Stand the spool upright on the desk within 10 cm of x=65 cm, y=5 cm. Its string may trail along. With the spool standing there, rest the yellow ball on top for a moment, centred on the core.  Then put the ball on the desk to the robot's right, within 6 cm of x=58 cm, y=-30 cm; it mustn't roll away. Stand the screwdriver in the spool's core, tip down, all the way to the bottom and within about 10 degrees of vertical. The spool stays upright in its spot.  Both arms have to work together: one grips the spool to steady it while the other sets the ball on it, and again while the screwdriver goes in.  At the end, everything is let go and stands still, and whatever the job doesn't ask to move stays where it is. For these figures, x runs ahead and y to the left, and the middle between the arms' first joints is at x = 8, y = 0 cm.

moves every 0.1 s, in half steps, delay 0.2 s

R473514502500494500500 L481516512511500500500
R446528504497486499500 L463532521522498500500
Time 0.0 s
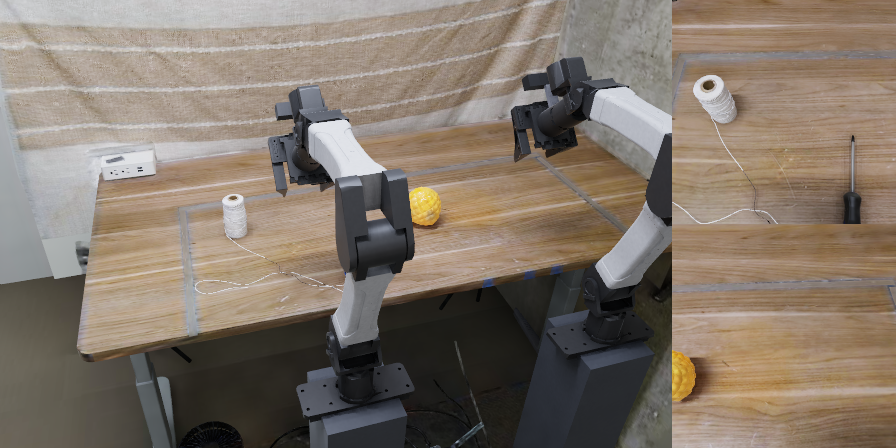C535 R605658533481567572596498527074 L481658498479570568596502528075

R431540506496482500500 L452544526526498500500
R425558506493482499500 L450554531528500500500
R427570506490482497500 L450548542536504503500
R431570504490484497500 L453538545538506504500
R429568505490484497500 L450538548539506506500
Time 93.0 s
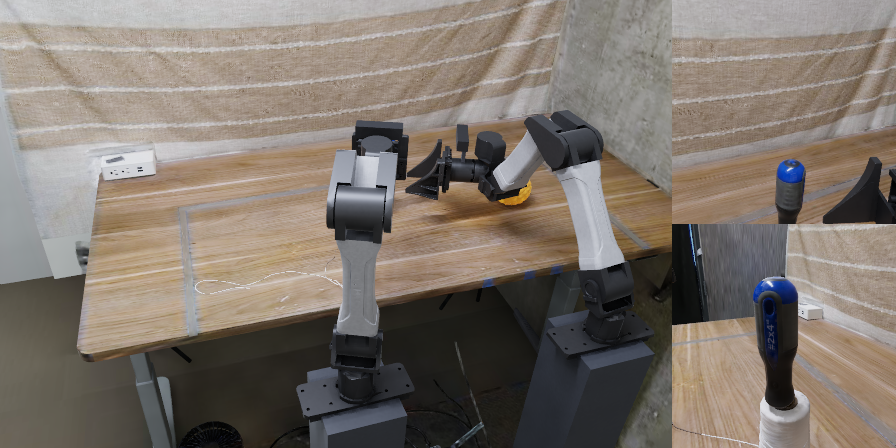C535 R540688558401499514514498599073 L523657535513495599599500487063

hold
hold
hold
hold
hold
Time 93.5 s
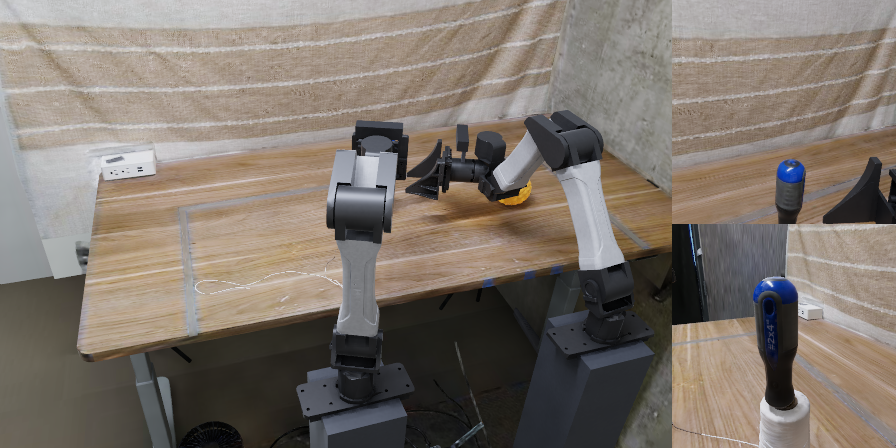C535 R540688558401499514514498599073 L523657535513495599599500487063

hold
hold
hold
hold
hold
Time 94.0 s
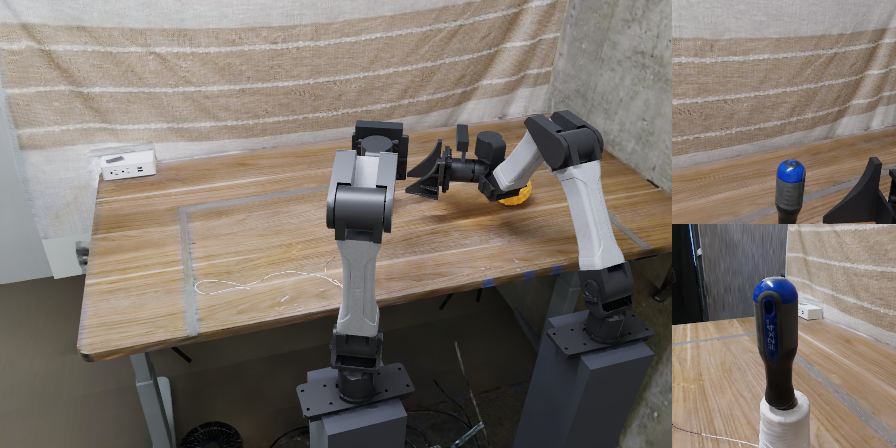C535 R540688558401499514514498599073 L523657535513495599599500487063

done
